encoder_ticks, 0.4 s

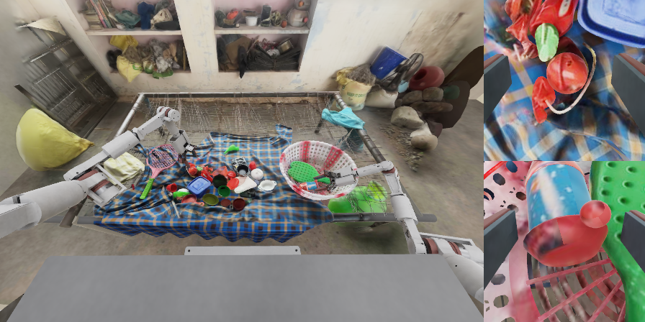R joints 126 -60 -90 -41 67 92 -105, 577 -410 32, 12 69 -71, 99 -17 0, 67. L joints -136 -77 139 -62 -50 87 79, 682 280 111, -6 -16 -99, -92 38 -1, 66. Torso joints 332. Base. Camera 117 2 840, 61 0 -79, 0 -100 0
3477,1360,1027,1582,2809,3100,852,67,505,1170,3631,1337,1484,3043,2950,66,332,0,0,2048

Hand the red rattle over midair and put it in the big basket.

3477,1362,1027,1572,2810,3107,860,72,553,1178,3636,1365,1527,2952,2966,66,332,0,0,2048
